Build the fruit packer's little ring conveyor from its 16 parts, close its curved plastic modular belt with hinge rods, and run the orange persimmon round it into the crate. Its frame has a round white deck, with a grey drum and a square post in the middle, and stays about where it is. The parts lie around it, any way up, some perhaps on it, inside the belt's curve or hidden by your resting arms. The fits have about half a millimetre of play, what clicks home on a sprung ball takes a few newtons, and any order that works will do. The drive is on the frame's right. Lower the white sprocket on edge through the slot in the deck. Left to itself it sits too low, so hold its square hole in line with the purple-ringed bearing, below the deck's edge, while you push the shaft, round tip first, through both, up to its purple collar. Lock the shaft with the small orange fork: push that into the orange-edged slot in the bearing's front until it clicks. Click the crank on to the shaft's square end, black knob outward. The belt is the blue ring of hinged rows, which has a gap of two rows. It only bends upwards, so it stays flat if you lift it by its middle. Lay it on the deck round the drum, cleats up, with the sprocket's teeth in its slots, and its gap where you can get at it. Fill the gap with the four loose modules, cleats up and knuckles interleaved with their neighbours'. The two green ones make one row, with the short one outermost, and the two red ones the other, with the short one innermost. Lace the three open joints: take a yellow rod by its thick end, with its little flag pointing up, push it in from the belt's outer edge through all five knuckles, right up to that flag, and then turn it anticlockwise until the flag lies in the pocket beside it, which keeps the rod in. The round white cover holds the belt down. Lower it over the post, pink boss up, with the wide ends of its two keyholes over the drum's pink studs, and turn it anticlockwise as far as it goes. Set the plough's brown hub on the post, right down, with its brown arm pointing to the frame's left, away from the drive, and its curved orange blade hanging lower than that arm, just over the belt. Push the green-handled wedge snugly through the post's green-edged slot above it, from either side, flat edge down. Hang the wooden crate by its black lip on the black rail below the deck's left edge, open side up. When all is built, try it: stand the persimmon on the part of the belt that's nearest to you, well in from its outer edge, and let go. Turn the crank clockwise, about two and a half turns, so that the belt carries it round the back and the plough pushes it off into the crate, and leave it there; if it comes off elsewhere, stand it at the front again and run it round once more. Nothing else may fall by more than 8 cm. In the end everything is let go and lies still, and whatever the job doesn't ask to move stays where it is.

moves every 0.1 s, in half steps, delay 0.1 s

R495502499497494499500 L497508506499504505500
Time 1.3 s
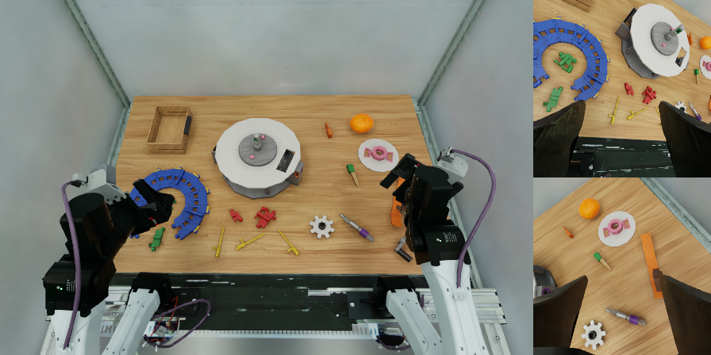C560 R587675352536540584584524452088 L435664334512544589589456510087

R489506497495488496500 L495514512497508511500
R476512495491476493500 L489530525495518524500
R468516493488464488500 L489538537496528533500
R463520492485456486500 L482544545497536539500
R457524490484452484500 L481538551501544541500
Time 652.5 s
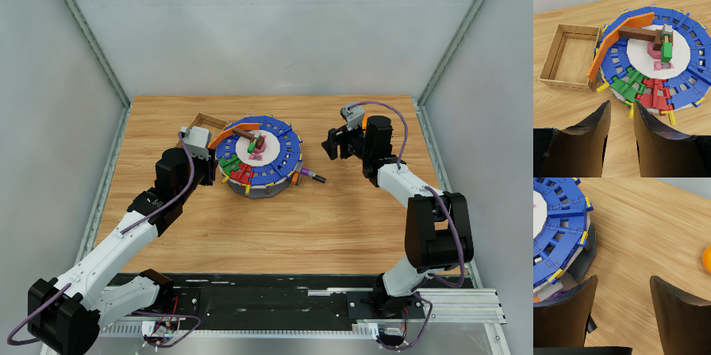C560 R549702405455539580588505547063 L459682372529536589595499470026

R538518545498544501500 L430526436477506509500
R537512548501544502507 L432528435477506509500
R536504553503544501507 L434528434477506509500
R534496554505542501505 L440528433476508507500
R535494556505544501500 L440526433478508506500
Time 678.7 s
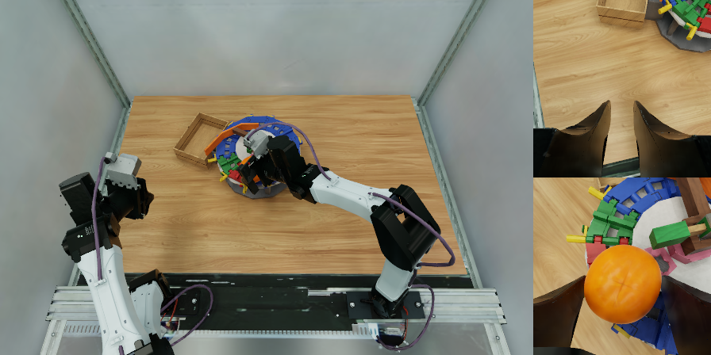C560 R485703378432549555563501578087 L422683348521553582597500475026

R507474496
R518456487
R527438479
R546424475
R563422473502498499500
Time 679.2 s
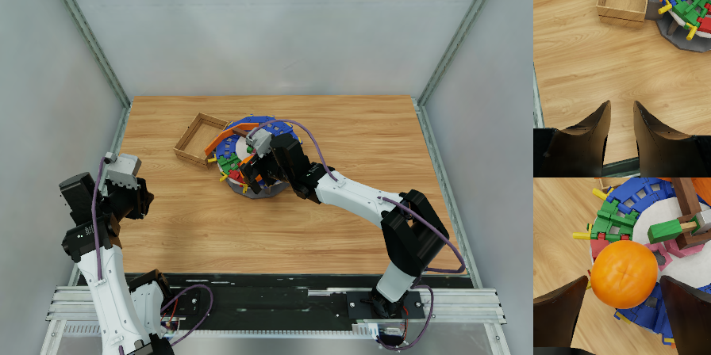C560 R488695375432548555563500578087 L422683348521553582597500475026

R579450489497494490500
R591480505493488483500
R590500515490484478500
R562510508490484483500
R558512501490480483495
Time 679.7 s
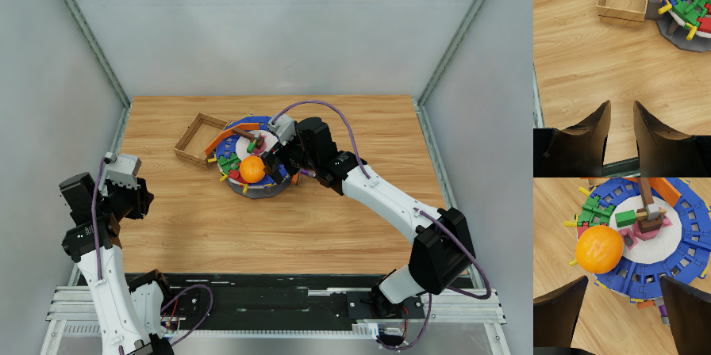C560 R506686377435553555563497578087 L422683348521553582597500475026

R560510500493478483495
R575510505493476483500
R561510509495482487500
R554526501492482491492
R550544494491478493492
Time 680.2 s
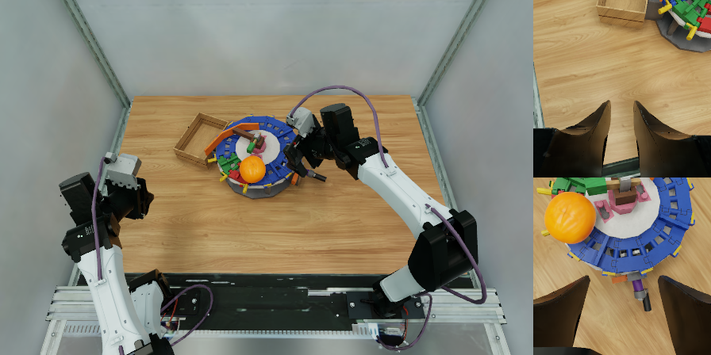C560 R519686380437560549558494582081 L422683348521553582597500475026

R560560495491478493494
R549554497493484495500
R540576488489484497490
R533590481488482500490
R540604481488482503493
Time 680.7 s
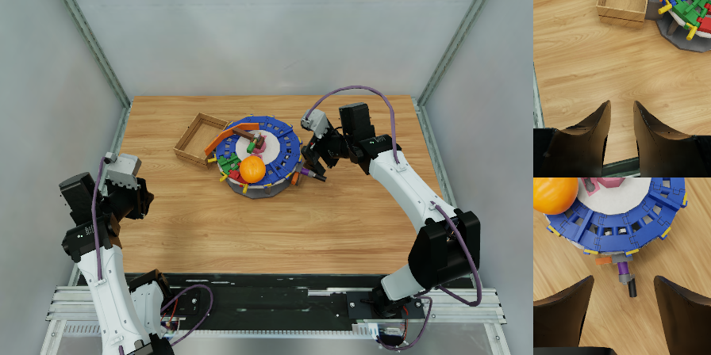C560 R529693379436563543551493586066 L422683348521553582597500475026

R534582491492486502500
R529574497496486505488
R525578499497484506488
R532592495495486507491
R529584494494488506500
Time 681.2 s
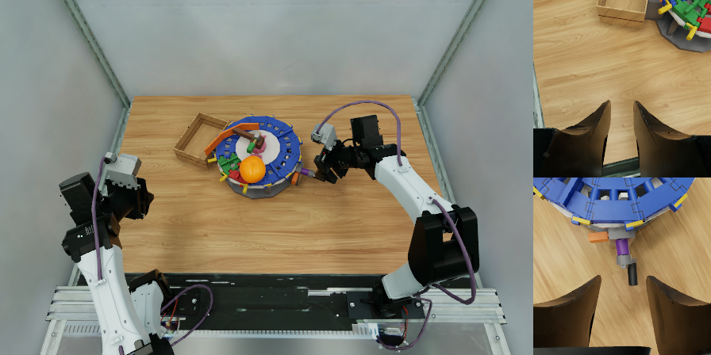C560 R538705378435565539548496587054 L422683348521553582597500475026

R521572492495488507488
R513558495498486508488
R513558495498488508491
R513558490495490507500
R509554488495490507500
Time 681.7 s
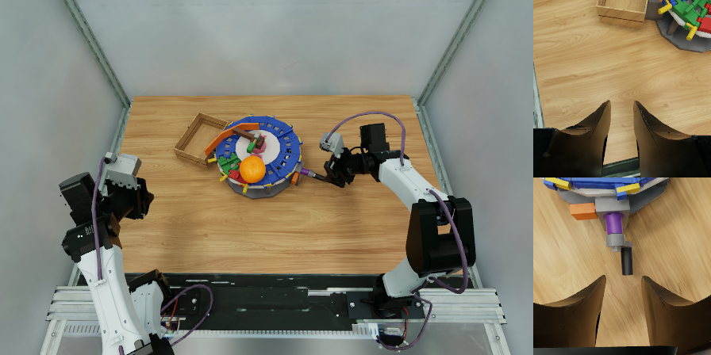C560 R544714379434565537546496589042 L422683348521553582597500475026

R505546488495490507500
R503544489495492507500
R503544489492492507500
R504544486492492507500
R505544485492494507500
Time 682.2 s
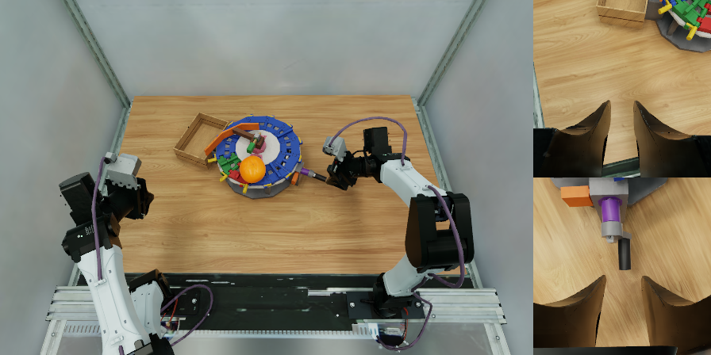C560 R546717379433565536544496590042 L422683348521553582597500475026

R501538486492494507500
R498534485493494509500
R494530485492494510500
R494530485492496510500
R494530485491496508500
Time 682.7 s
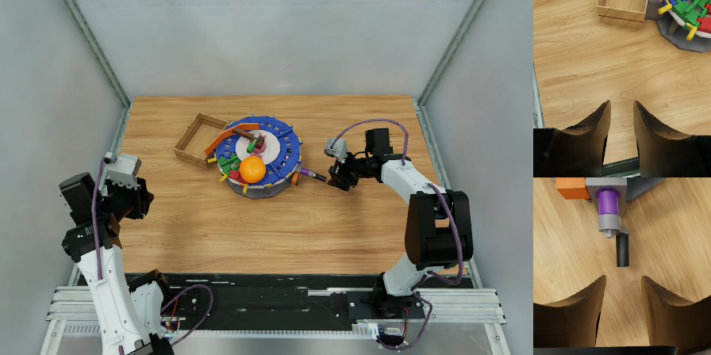C560 R547719379433565535543495590042 L422683348521553582597500475026

R494530485491496508500
R494530485491496508500
R494530485491496508500
R494528485492496507500
R494528485492496507500
R494528485491496508500
R494528485491496508500
R495528484491496508500
R494528485491496508500
R494528485491496508500
R494528485491496508500
R494528485491496508500
R494528485491496508500
R495524484492498507500
R497516488496498505500
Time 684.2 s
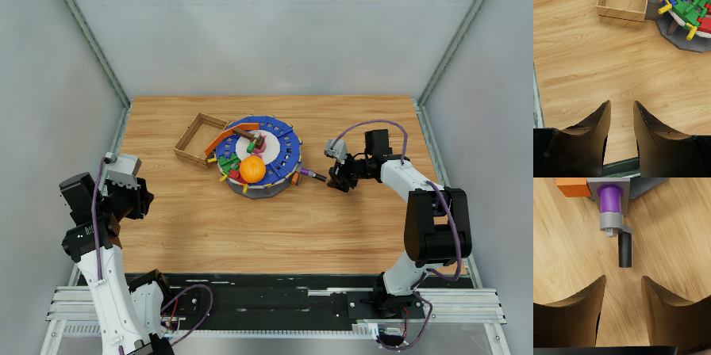C560 R546722377431565532542500591042 L422683348521553582597500475026

R497504495
R497498502
hold
hold
hold
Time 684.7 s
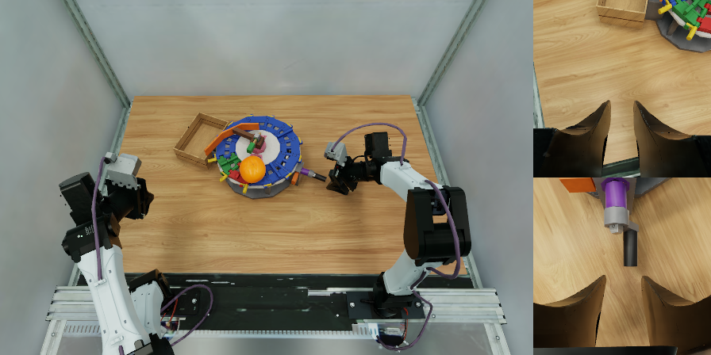C560 R546722377430564532541500591042 L422683348521553582597500475026

hold
R503502505
R506504510
R497512518
R487514526
R482506529
R479498531
R476490530506502499500
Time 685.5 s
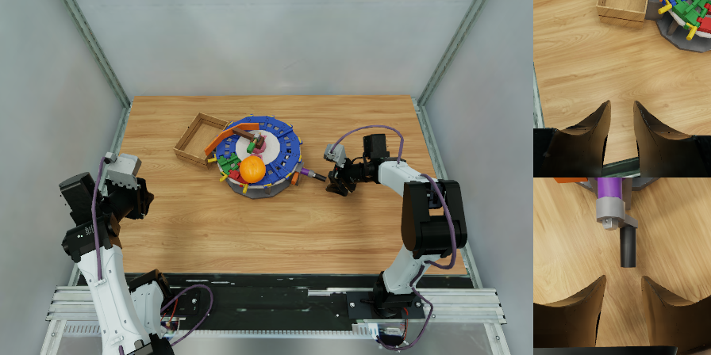C560 R546727378429564530541502591042 L422683348521553582597500475026

R476490530
R478490529
R484492528503504498500
R487494529503506498500
R487494529502506496500
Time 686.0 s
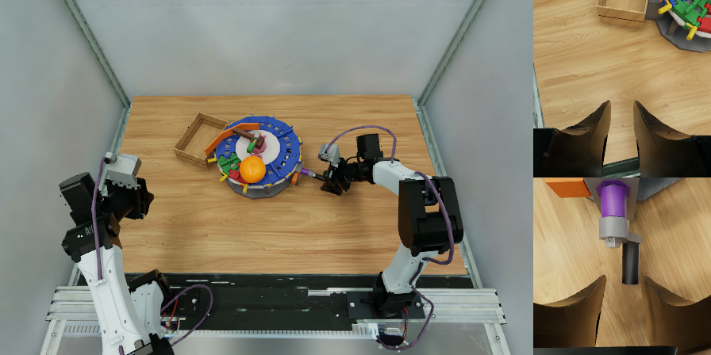C560 R542728379428563529539502592042 L422683348521553582597500475026

R488492528502506496500
R492490526504506495500
R497488523504506495500
R501488522504506495500
R500490521504506495500
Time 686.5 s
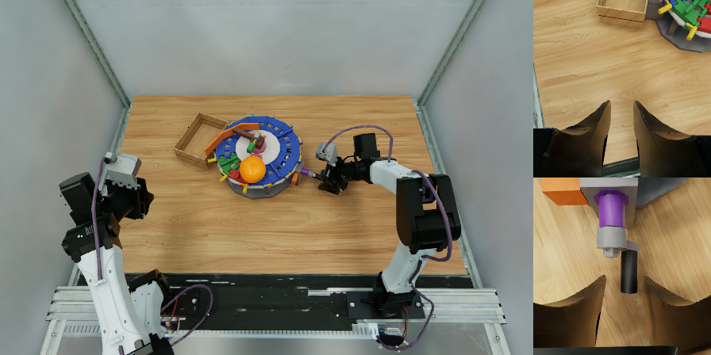C560 R540728380428563529539502592042 L422683348521553582597500475026

R500490521502506496500
R500490521502506496500
R501490518501506495500
R501490518501506495500
R501490518501506495500
R501490518501506495500
R501490518501506495500
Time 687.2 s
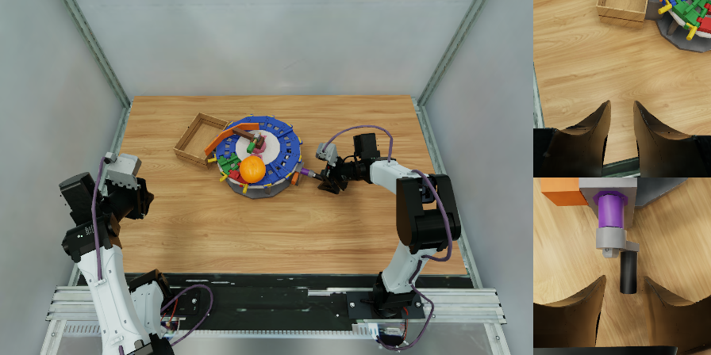C560 R540728381428563530540502592042 L422683348521553582597500475026

R499492514502506496500
R500496507
hold
hold
hold
